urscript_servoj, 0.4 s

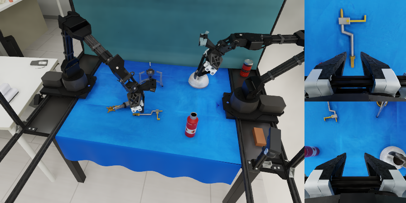R joints 5 -44 46 -6 53 8, -6 -214 221, 1 56 -83, 100 -1 0, 42. L joints -24 18 18 16 38 -44, -141 43 58, 5 -33 -94, -99 -16 0, 31. Camera -819 -128 792, 70 13 -70, 17 -99 -1
servoj([0.0863, -0.7689, 0.8008, -0.0984, 0.9263, 0.1322]) # right
rq_move(64) # right
servoj([-0.4124, 0.3168, 0.3209, 0.2865, 0.6621, -0.7670]) # left
rq_move(115) # left

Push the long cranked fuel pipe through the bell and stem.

servoj([0.0848, -0.7683, 0.8007, -0.0979, 0.9258, 0.1322]) # right
rq_move(61) # right
servoj([-0.4158, 0.3509, 0.3434, 0.3457, 0.6017, -0.8245]) # left
rq_move(117) # left
